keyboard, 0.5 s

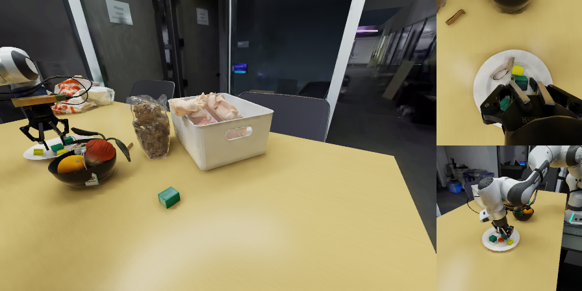R -641 309 624, 24 94 -23, -64 -3 -77, 48. Camera 341, -1 46 89, 100 2 0

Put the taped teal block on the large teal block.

> x47
